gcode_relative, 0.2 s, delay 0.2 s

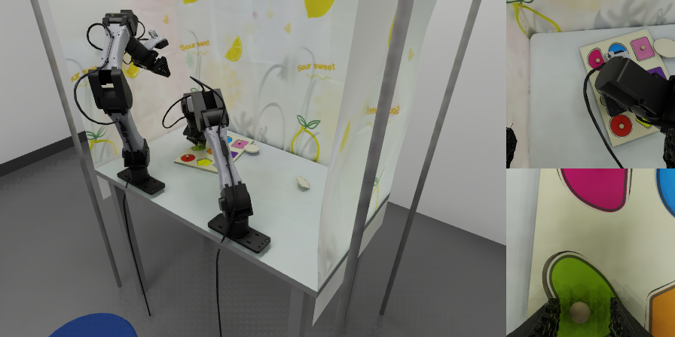R 322 237 29, 36 24 -90, 30 -94 -13, 33. L 217 306 356, 65 -7 -76, -11 -99 0, 93. Camera -633 -763 787, 67 51 -54, 60 -80 0

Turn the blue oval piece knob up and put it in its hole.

T1 G91 G1 X9.2 Y-14.5 Z14.4 A-2.0 B0.5 C6.1 S40.5
T2 G91 G1 X0.0 Y0.0 Z0.0 A0.0 B0.0 C0.0 S93.5
